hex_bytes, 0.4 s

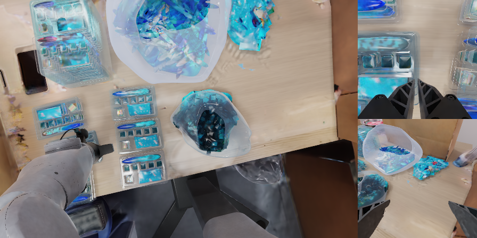R 531 553 37, -46 59 66, 81 -3 59, 82. L -214 826 -64, 0 100 1, 97 0 24, 4. Camera 889, 6 100 6, 100 -7 0

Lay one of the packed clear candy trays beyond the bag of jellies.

8207BE84C8217DE7DC7F880181078B802805806FF1
